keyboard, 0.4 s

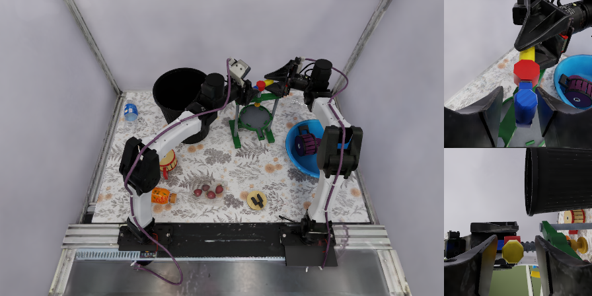R 166 640 675, -92 3 39, 3 100 -1, 49. L 105 631 634, 78 4 62, 62 -1 -78, 40. Camera 961, -1 86 51, 100 1 0

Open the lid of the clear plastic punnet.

R> d30 r7 s31 i3 q2 l2 z10 L> a43 f2 s30 k3 q3 j1
